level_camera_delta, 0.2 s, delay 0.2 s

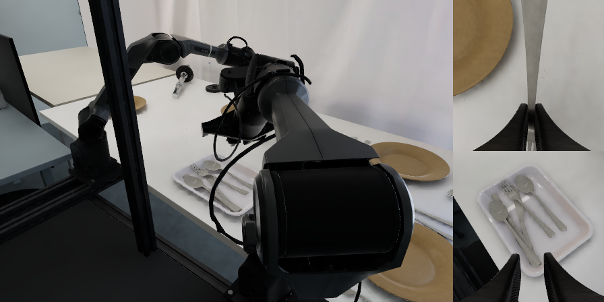R 25 288 562, -15 74 65, 97 -1 23, 20. L 127 416 1016, 31 87 38, 81 -4 -58, 6. Camera 510, 0 49 87, 100 0 0

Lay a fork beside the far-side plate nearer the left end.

R500500500500500500501 L527533540510513500494
